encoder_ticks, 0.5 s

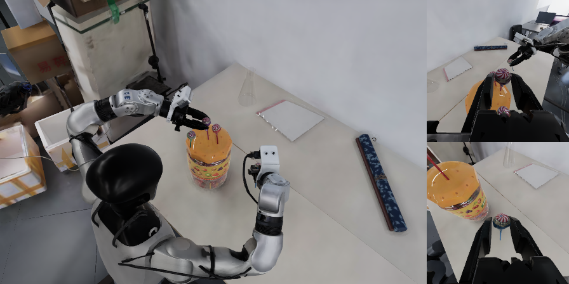R joints -76 -55 16 3 54 78 34, 364 -95 210, 48 65 -59, 75 -65 -10, 26. L joints 36 124 76 -5 -109 34 -24, 312 71 326, 54 -78 -31, -82 -57 1, 26. Camera -94 -339 947, 46 43 -78, 69 -73 0
1179,1426,2232,2081,2663,2937,2433,26,2455,3458,2912,1991,804,2436,1770,26

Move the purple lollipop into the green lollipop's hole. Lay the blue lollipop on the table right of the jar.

1215,1290,2368,2116,2664,2901,2489,0,2454,3361,2896,2056,946,2468,1571,0
